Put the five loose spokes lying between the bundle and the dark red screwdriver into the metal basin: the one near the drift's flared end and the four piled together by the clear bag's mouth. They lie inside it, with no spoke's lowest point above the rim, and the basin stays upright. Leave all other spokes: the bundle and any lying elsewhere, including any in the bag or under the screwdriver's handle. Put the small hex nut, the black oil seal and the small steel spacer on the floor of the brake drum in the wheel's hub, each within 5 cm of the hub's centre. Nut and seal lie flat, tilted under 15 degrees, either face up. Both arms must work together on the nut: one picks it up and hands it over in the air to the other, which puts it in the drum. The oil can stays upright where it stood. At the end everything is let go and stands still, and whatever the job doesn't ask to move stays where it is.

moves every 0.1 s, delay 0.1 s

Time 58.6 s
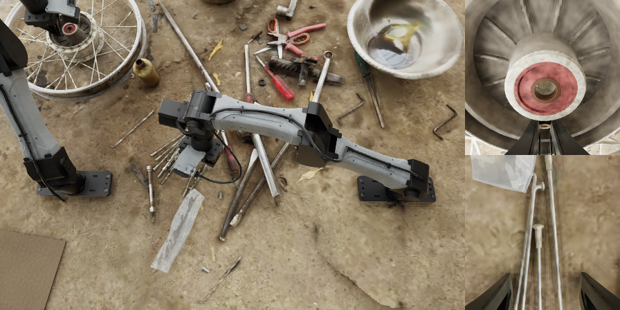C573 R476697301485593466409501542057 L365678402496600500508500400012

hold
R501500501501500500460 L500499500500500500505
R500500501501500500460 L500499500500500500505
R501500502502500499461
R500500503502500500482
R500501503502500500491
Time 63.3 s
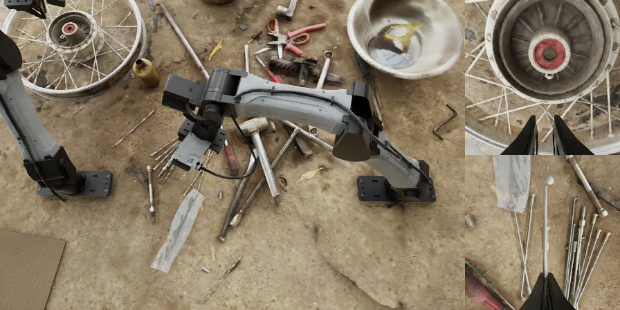C573 R476672301466589469411480541002 L365660402495599511507512401016

R500503500
R500503500
R500502500
R500502500
hold
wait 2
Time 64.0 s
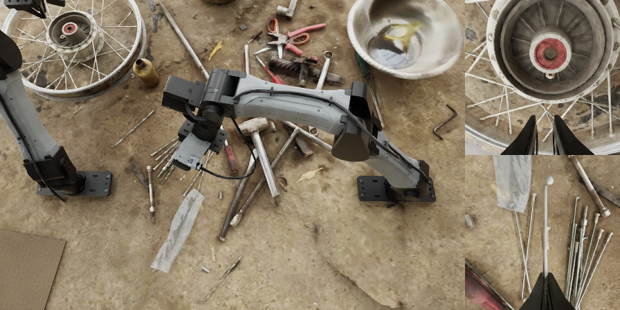C573 R476673301467589469411481541002 L365660402495599512507512401016

hold
R509491506500504499498 L507501498501499500521
R517482511500507499498 L514501497502499499521
R529477517500512497498 L521501494502498499511
R534465522502515499498 L526491495505498499500
R533456524503516502498 L527483496508498499500
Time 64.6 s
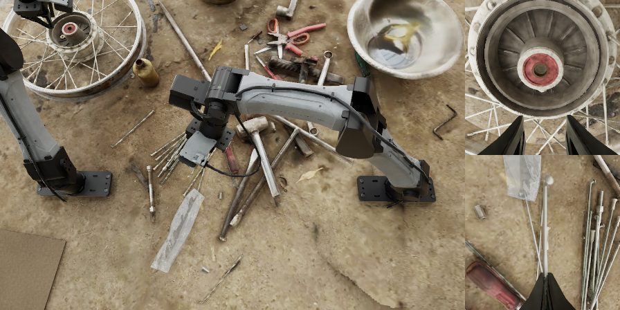C573 R482675303472591469412489547002 L369665401496600507508507401036

R532457525504517502498 L528482496509497499500
R533465526504518501498 L528485494508496498500
R535473526504518499498 L529489495508496498500
R537476526504518498498 L529490495508495497500
R537475527504519498498 L529490495508495497500
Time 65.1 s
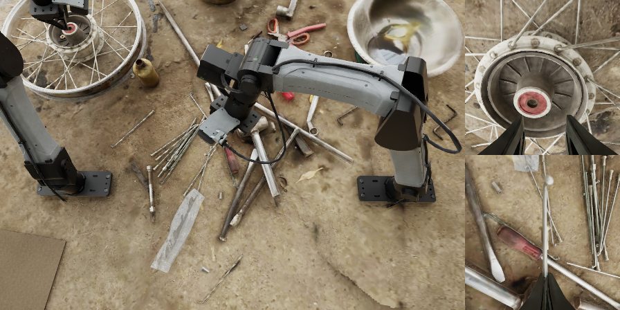C573 R497665313469592476425491565002 L382664398497599511509511401036

R538474526504519499498 L529489495508495497500
R540475526504519498498 L529488495508495497500
R541477525504518498498 L530489495507496497500
R541478524504518497498 L529489495507496497500
R543481523503518496498 L529490494507495496500
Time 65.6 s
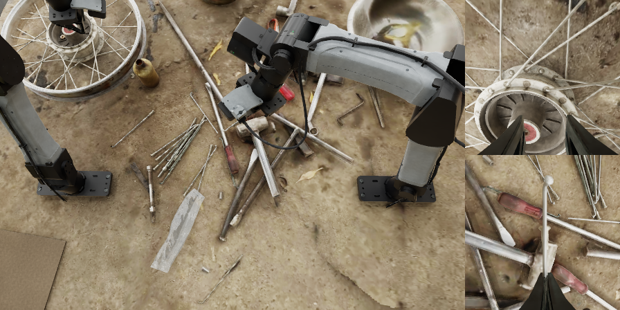C573 R508659323467593484439492579002 L392665396499599515511515402036

R544481523503518496498 L529491493507495496500
R545482522502518496498 L529490494507495496500
R545482522502518496498 L529490495507495496500
R546483521502518495498 L529490495506495496500
R546484520502518495498 L529491494506495495500
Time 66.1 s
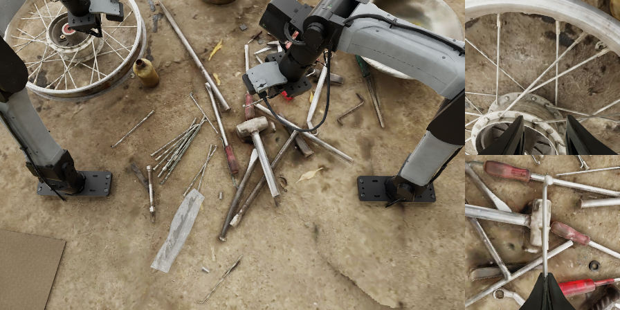C573 R522655334468594491458494590002 L404665393501598517513517402036

R546485520502518495498 L529491493506495495500
R547485519502518495498 L529491493506495495500
R546485519502518495498 L529490494506496495500
R546486518502518495498 L529490494506496495500
R546486518502518495498 L529491494506495495500
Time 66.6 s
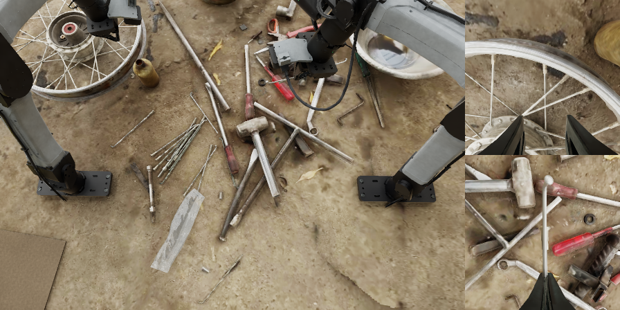C573 R537652344471596498479496598002 L416667391504598519516518403036

R546486518501517494498 L528491493506495494500
R546486518501517494498 L529491494506495494500
R546485519502517495498 L529490494506495494500
R544484520502517495498 L529490495506496494500
R544485520502517495498 L529491494505496494500
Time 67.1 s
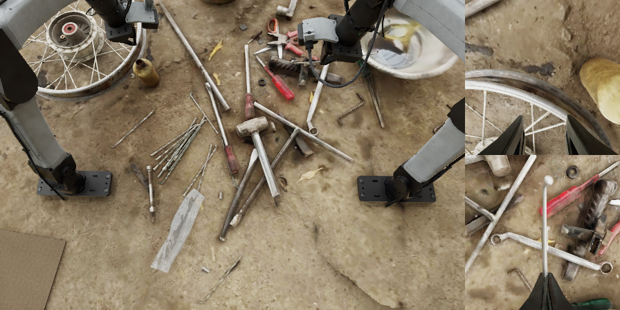C573 R553650354477597501501499600002 L428668388508597521519519404036

R543485520502517495498 L529492494505496494500
R542489519501517494498 L529493494505495494500
R543493520500517494498 L529494494504495494500
R543495520499517493498 L529496495504495494500
R543496520499517493498 L529496495503495494500
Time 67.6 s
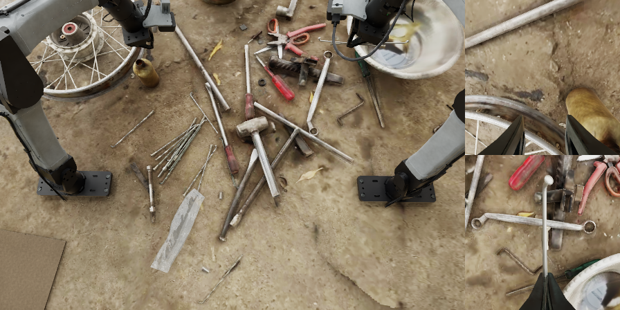C573 R569647364480598507524498597002 L440668385512596524522521405036

R543496520499517493498 L529498496503496494500
R543496519498517494498 L530500496502496494500
R543497519498517494498 L531501498502496494500
R543498519499517494498 L532503499502496494500
R542499518499517494498 L533501499502496493500
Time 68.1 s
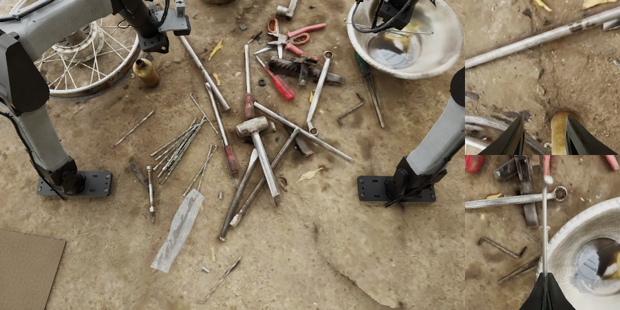C573 R585647375486599508545499590002 L450669382516596524524520405036

R542499517500517494498 L533500499503496493500
R542501518500518494498 L534499499503496493500
R542503518500518494498 L534499500502496493500
R542505519500518494498 L534500500502496493500
R540509519500517494498 L534501499502496493500
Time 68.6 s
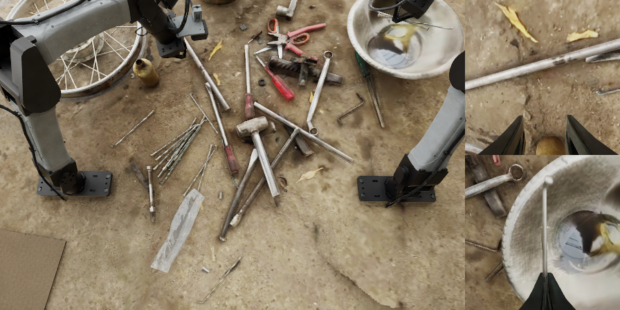C573 R602649386492599511565497576002 L463671379521595524527518405036

R539513518499516494498 L535501498502496493500
R535514515498515494498 L534500499502496493500
R529521513497512494498 L538501498501496492500
R525528510495510495498 L541502497501496492500
R517521506496507496498 L532501499501496493500
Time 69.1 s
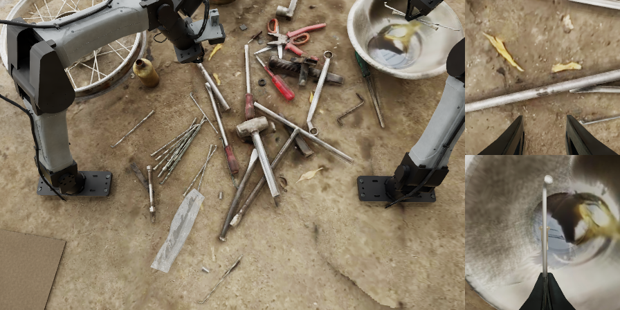C573 R613657393497600508576498565002 L474673377525594524530516406036

R514523506497505496498 L535502498500496493500
R511523506499503496498 L537502497500496492500
R511528505499502496498 L544504497500496492500
R511535504498502497498 L547507493499497492500
R512537505498502497498 L549508492499497491500
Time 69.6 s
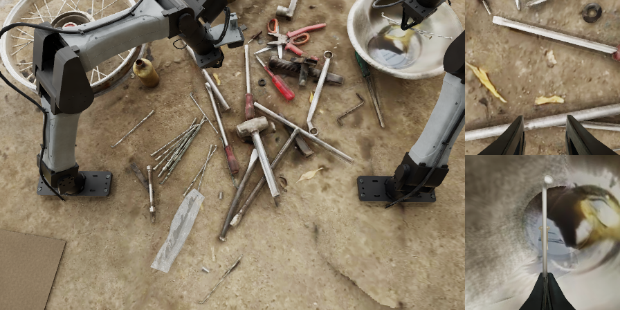C573 R616668394497600502578501562002 L488676374530593522532512406036

R512536506499501497498 L547509493498496491500
R510530505500500497498 L545510494498496491500
R509522505500500496498 L542509496498496492500
R507514504501500496498 L532507497499496493500
R507511503501500496498 L526507498499497494500
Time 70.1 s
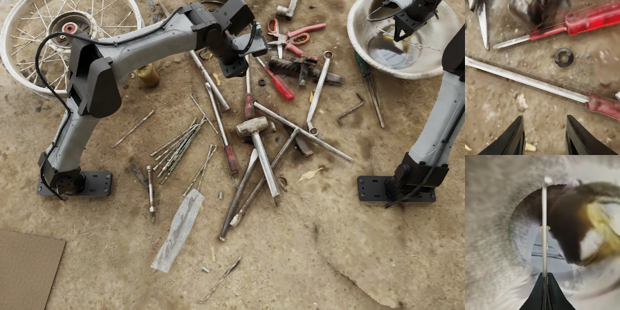C573 R618680396497600500580502561002 L505682370537591519534506406036

R507511500500500497498 L521507499500497495500
R507510500500500497498 L521506501500497495500
R507510499499499497498 L519506501501498495500
R506509499499499497498 L516503501501498496500
R505509498498499497498 L514502501501499496500
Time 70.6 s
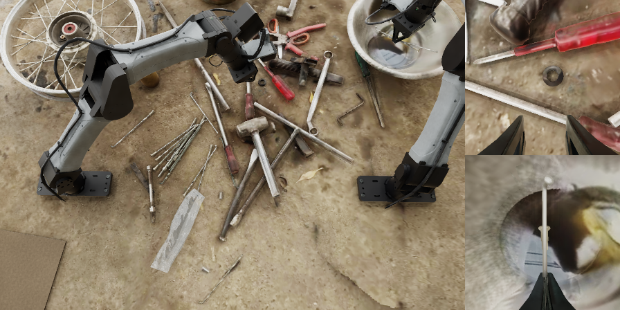C573 R619683397498600502580501560002 L510686369538591518536503407036

R505510497498499497498 L513502502501499496500
R505510497499499497498 L512504501501499496500
R506511497499499497498 L512506502501499496500
R506510498499499497498 L513505501502499496500
R506506499499500497498 L511504501502499497500
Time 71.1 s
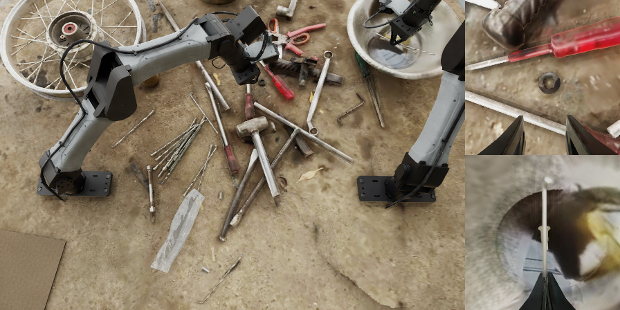C573 R619686397497600501580501561002 L513688369540590517536501407036

R505505498499500497498 L509502502502499497500
R505504497499500497498 L508500502502499497500
R505503497499500497498 L507499503502499497500
R505502497499500497498 L507500503502499498500
R505502497499500497498 L506500503502499498500
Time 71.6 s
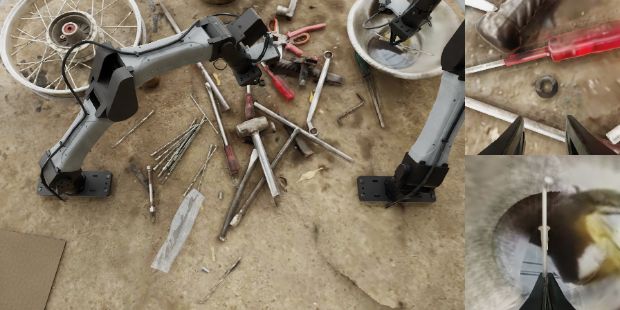C573 R619687397498600501580501561002 L514689368541590517536501407036

R504501497499500497498 L505500503
R503501498 L504499502
R502499499 L502499502
hold
hold
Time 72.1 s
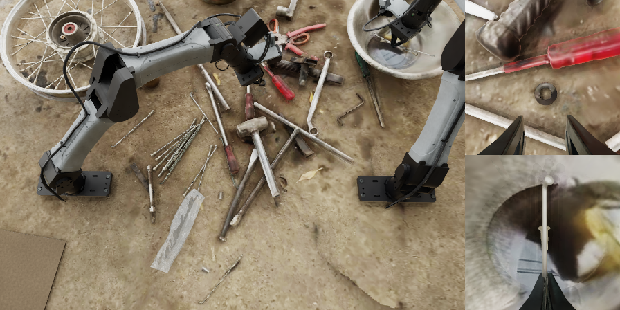C573 R621688396500600500580500561002 L515689369543589518537501407036

R499498500
R499498500
R499498500
R499497501
R500497501
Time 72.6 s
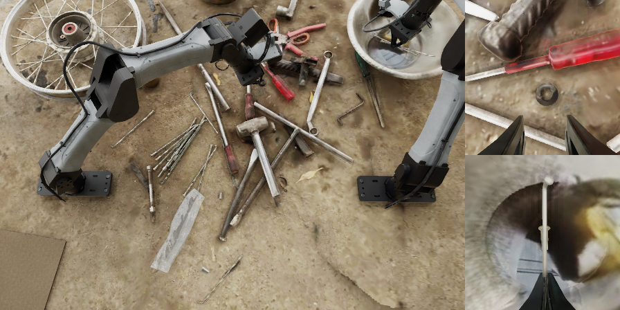C573 R621688396500600500580500561002 L515689369542589519537502407036

R500497501
R500497501
R500497501
R500497501
R500497501
R500497501
R499497501
R499497501
R500497501
R500498501500499500528 L503504500
R500498501500499500528 L507508501500500499500
R500498501500500500520 L510511502
L512511502501500497500
R499492499 L513506502502500497500
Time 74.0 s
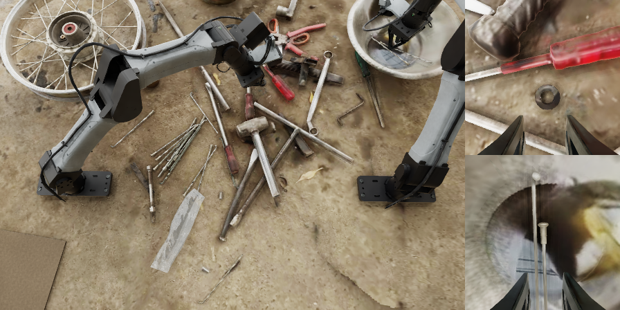C573 R621687397501600500580499561029 L516693369541589518537502407036

R499484498 L512502502502500497500
R499475496 L511501502
R499470493 L510501503
R498464488500500500500 L508501503500499498500
R497460485 L507501502
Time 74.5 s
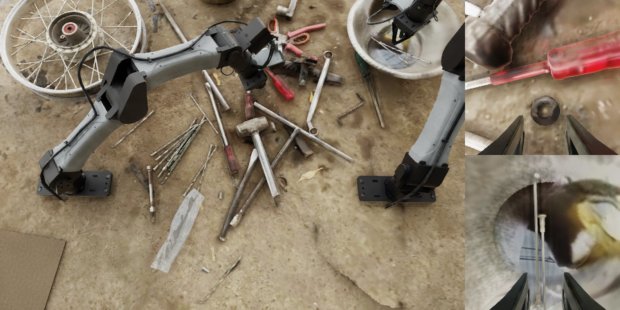C573 R621679396501600501580499561029 L519696370542589518537502407036

R497469487 L505499501
R498473489 L503500500500500500500
R498479489 L504501500
R498481489 L503501500499500501500
R498483490 L501502499
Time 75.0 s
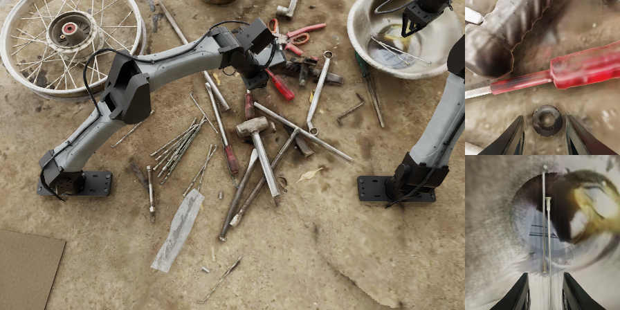C573 R620669393501600501580499561029 L520697370543588519537502407036

R499483492500500500500 L501501498
R499485493 L500501498
R499486494 L500501498
R499488496
R499489496 L501501498
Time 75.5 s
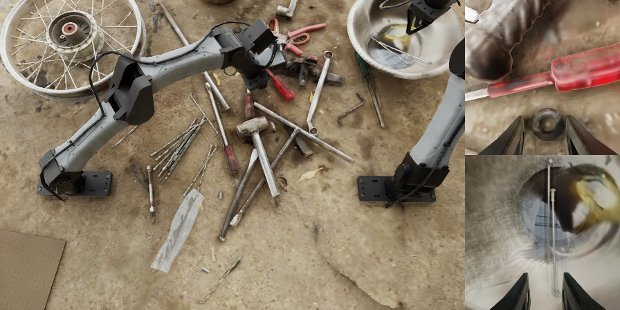C573 R620664391501600501580499561029 L520698371542589518537502407036

R498489496 L501501498499500501500
R499489496 L501502498
R499492496 L501502498
R499494497 L499502497
R499496498 L499502497
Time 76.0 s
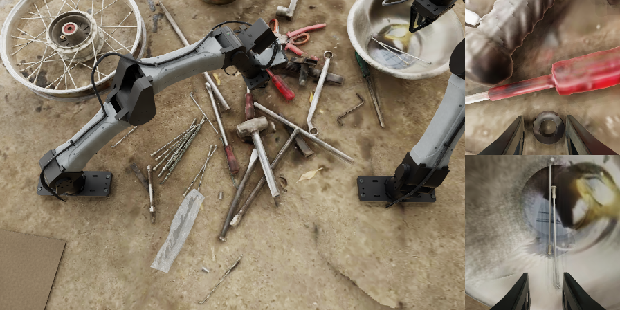C573 R620661390501600501580499561029 L521698371542589518537502407036

R499497499 L499502497
R500498499 L499502497
R500497500 L499502498
R500497500 L499502498
L499502498
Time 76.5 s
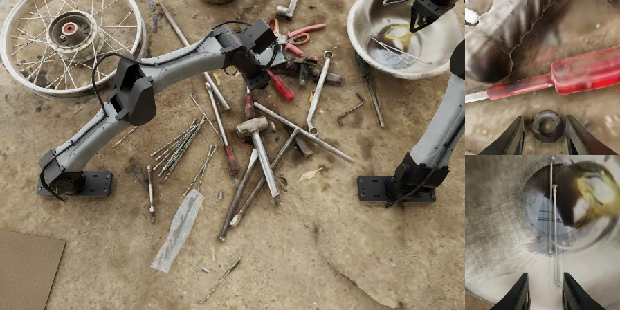C573 R620660389501600501580499561029 L521698371541589518537501407036

L499501499
L499502499
L499502499
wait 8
R500501500501500500492 L500501499500500501484
R500501500501500500492 L500501499500500501484
R500501500501500500495 L499501501500500501491
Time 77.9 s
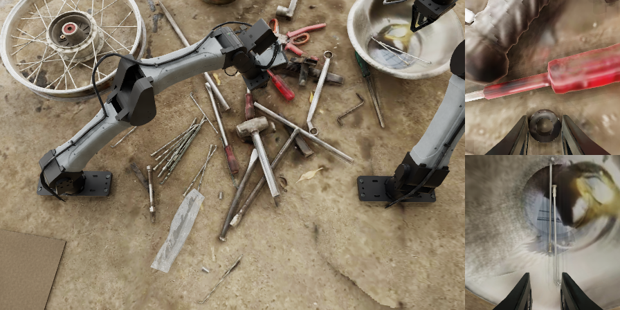C573 R620660389501600502580498561024 L521698370541589517537501407027

R500503500 L498501503
R500505500 L499501502
R499505500 L499501502
R500503501 L499501502500500500506
L499501502
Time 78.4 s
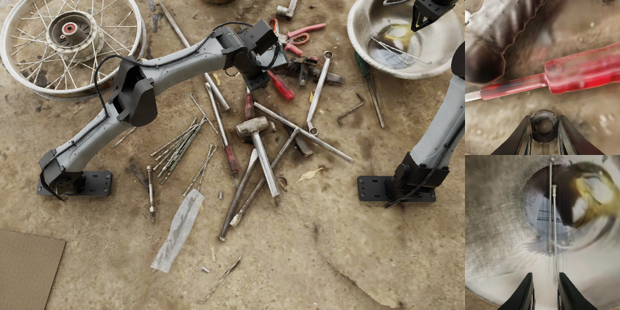C573 R620660389501600502580498561022 L521698370541590517537501407025

R489500494500496501500 L499494500501500498500
R478500488500491501500 L498487499502500496500
R468499481501487502500 L498481499503500496500
R459496482503483502500 L497475499503500496500
R459496484504483503500 L498470499502500496500
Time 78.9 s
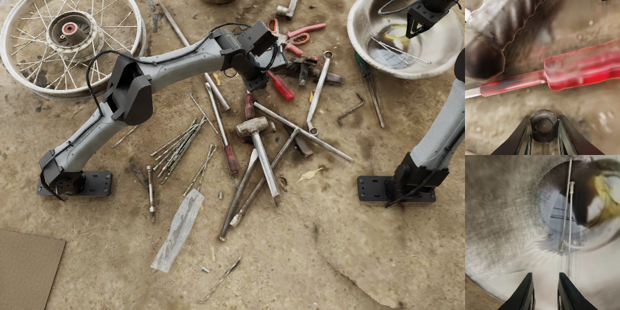C573 R614661384500600500575500566022 L520698369542589518537501407025

R460498486504484503500 L496463501502499496500
R460501485504484503500 L495456502503498495500
R460502484503484503500 L495450502503498495500
R459501483503484503500 L487441506503495495500
R458500484503484504500 L483433511503491493500
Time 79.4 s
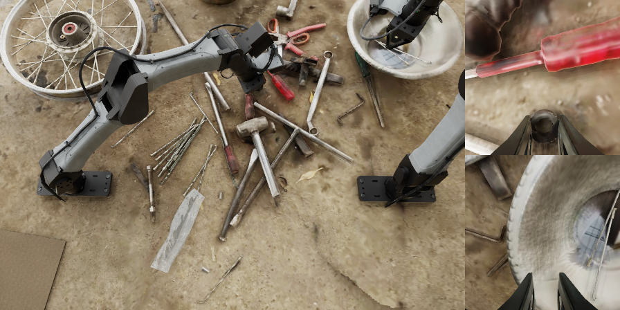C573 R597660373498600503558499582022 L517697367539591516537501407025

R460501484503484504500 L477430513503489493500
R460501483502484504500 L471431517502486493500
R459501482502484503500 L467436517502485494500
R459501481501484503500 L464443515501484495500
R459502480501484503500 L461448514501484496500
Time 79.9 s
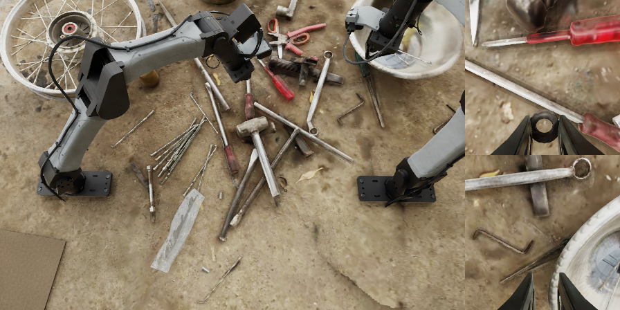C573 R584660366494600505541498591022 L506686370535592519549500413025

R459502480501484504500 L460450514501483496500
R460503480501485504500 L460450514501483496500
R459502479501484504500 L459451514502482495500
R459502479501484504500 L458453514502482495500
R460502479500485504500 L458455512502483496500
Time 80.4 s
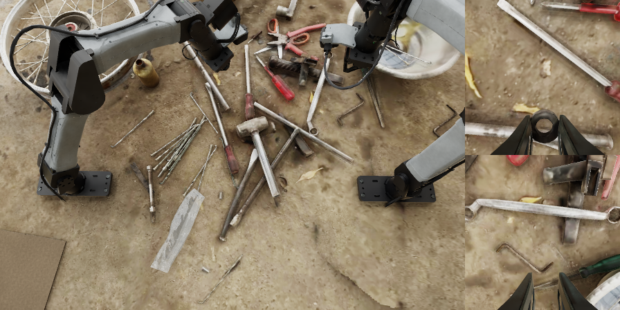C573 R567661355490599505519497598022 L487679373527594522567498425025

R460503479500485504500 L459456513502483496500
R460503478500485503500 L457459513502483496500
R460504478500485503500 L456461511501483496500
R459503478500484504500 L455462511501482497500
R459504478500485504500 L455462511502482497500
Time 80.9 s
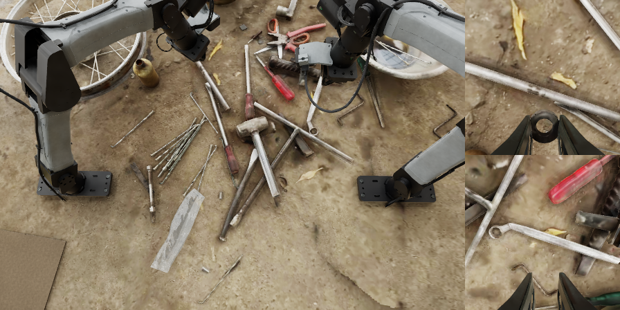C573 R553661347487599504500496600022 L472674376520595522579497439025

R460505478499485503500 L456464510502483497500
R459506478499484503500 L454466509502483497500
R458508479499484503500 L454466509502482497500
R457508481499485503500 L454467509502482498500
R455508482499484503500 L454468509502483498500
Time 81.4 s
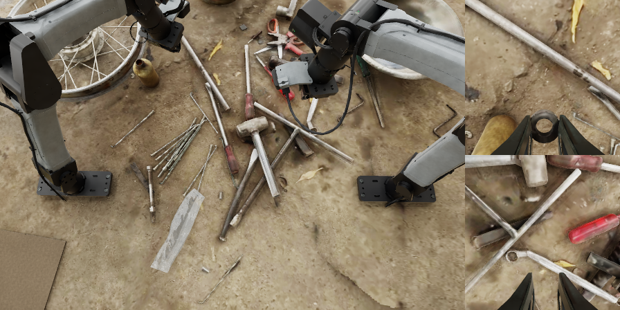C573 R540662336483599502479495598022 L454670380513597522590497457025

R454507482499484503500 L453470508502483498500
R455507481499484503500 L453471507502483498500
R455508480499484503500 L452471506502483498500
R455509479499484503500 L453472506502483499500
R455509479499484503500 L454472506502483499500
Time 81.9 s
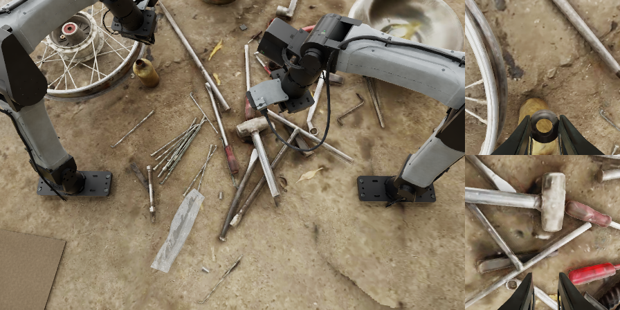C573 R525663328480598499460493591022 L437667383507598519597497478025

R455510479498484503500 L454474506502483499500
R455511478498484502500 L453473506502483499500
R456511478498484502500 L454472507503483499500
R457512477498483502500 L454472508504483499500
R458513476498483502500 L455472509504484499500
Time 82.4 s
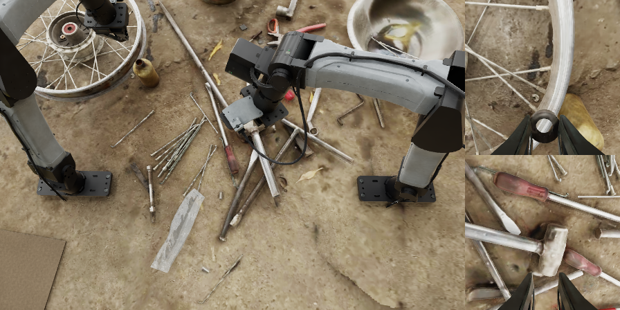C573 R509665319477597495443491581022 L418667385501599513600499499025

R459514476498483502500 L456474509504484500500
R459516475498483501500 L456477509503484500500
R460518474498483501500 L456483509502484500500
R462519474497483500500 L456488508501484501500
R465522475497484499500 L457495508500484501500
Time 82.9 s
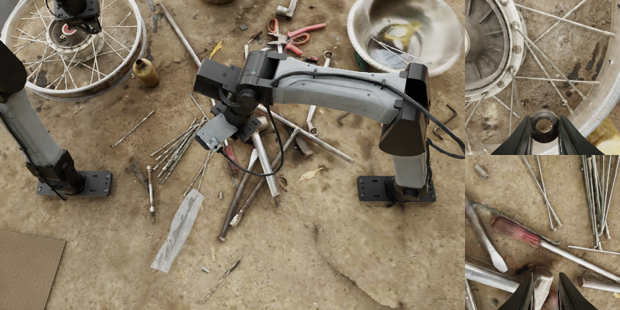C573 R494667311474596491428487568022 L401663388498599512598499520025

R469523477497485499500 L462497507500486501500
R475523479497487498500 L467496507501488501500
R480522481497489498500 L473494506502490501500
R486518485497492498500 L481491505503492501500
R490519487497493498500 L486492504503494501500
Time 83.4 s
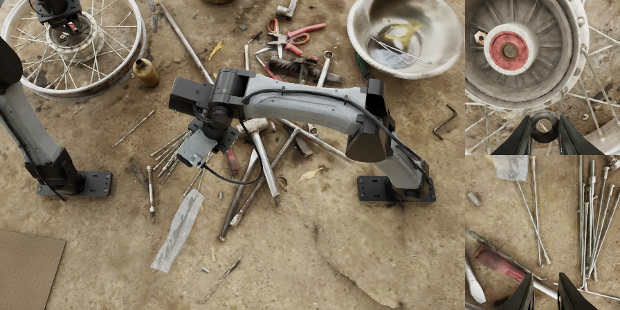C573 R482672304473595486418485555022 L387667390496600506593502536025

R492520488497494497500 L488494504504495501500
R492521489497495498500 L489495504504495501500
R493522489497495497500 L488496504504495501500
R494521489498496498500 L489498504503495501500
R492520490498496498500 L489500504503496501500
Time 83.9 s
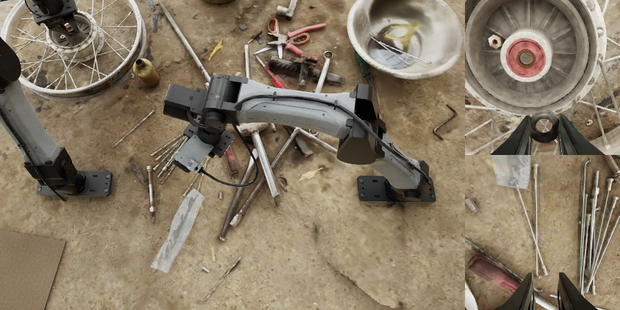C573 R480674303474595485416486552022 L384668391496600506592502539025

R492520490498496498500 L490501504503496501500
R492520491498496498500 L491498504503496501500
R495519492498497498500 L493496504504497501500
R496515493498497498500 L494494503504497501500
R497513493498498499500 L495492503504498501500
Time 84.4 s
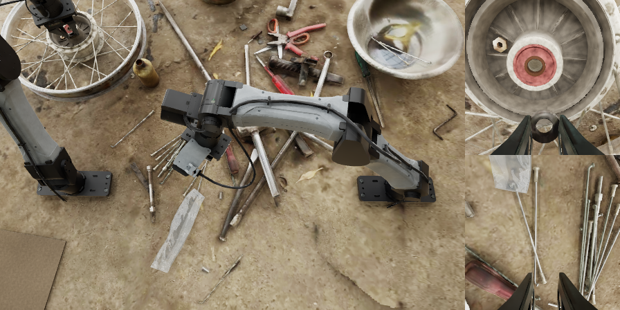C573 R479677302475596484414486550022 L383670391495600504591502541025

R497513494498498498500 L495491503504498501500
R497514494497498498500 L495491503504498501500
R498513494498498498500 L496491502504498501500
R500510495 L497492502504499501500
R500503497 L499492501503499501500
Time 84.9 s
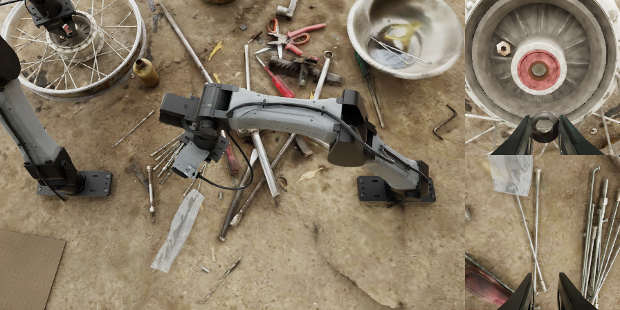C573 R478680301476596483413487548022 L382671392495600505590503543025

L500491500
L500490500
L500492500
L501495500
hold
